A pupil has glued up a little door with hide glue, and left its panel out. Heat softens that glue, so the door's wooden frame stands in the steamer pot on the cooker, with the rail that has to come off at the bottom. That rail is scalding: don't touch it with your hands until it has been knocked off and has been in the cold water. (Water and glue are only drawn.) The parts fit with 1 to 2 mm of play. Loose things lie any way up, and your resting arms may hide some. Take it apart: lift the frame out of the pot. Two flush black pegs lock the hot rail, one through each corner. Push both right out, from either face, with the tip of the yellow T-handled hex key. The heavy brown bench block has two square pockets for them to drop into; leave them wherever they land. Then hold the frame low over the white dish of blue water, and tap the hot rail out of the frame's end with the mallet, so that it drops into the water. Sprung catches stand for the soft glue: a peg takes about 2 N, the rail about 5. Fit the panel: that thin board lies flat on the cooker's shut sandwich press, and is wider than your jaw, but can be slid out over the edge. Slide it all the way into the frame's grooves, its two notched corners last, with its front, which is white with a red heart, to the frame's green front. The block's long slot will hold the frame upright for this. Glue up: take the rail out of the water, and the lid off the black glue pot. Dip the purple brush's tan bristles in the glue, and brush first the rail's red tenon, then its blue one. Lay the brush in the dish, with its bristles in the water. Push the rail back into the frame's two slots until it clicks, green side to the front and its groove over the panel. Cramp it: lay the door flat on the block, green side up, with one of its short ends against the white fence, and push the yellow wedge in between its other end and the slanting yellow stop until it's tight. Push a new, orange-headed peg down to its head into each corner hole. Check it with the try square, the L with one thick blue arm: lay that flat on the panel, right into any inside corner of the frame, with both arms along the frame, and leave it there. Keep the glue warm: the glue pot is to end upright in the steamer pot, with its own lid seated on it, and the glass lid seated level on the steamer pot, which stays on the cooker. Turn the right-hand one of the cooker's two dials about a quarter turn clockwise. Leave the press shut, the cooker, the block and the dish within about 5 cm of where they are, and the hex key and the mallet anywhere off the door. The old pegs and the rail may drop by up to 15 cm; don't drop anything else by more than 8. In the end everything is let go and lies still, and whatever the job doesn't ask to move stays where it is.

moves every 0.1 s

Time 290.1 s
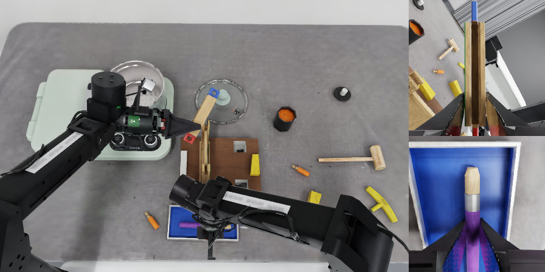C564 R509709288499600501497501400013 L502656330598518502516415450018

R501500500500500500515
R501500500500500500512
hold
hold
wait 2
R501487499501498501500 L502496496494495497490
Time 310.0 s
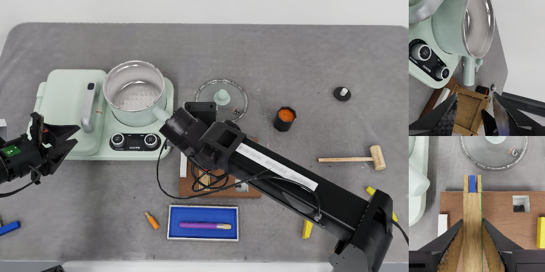C564 R503673330501585553600499500021 L438653323555550567532413538032

R500503498499500499540
R500501499500499499540
R499495501501499501540
R504484504502500501526
R510474506502500501512
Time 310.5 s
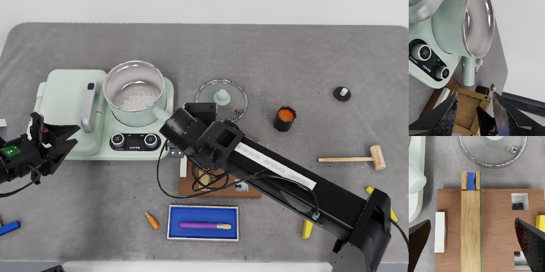C564 R504672330502586552600498500083 L438653323555550567532413538032

R522476512
R531484515
R526492513
R524496513
R528498515501498500500
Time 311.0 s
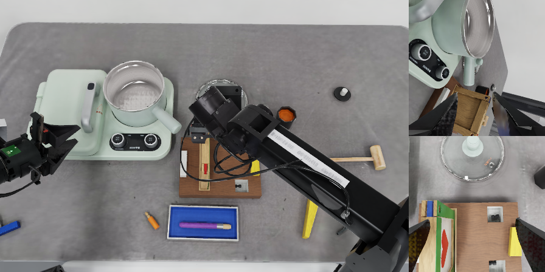C564 R517667336502585552600498499084 L438653323555550567532413538032

R533497518
R532497519502498500500
R531499519502497500500
R532499518502498500500
R518498512
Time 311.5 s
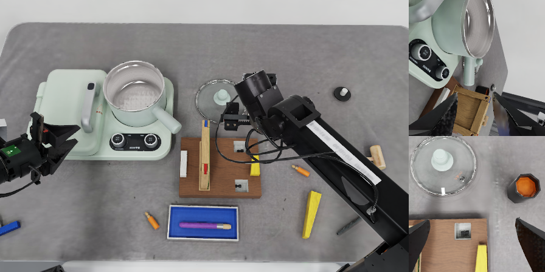C564 R534667344502585553600498499084 L438653323555550567532413538032

R518499512
R524501515502497501500
R533501519
R520499513
R518501512
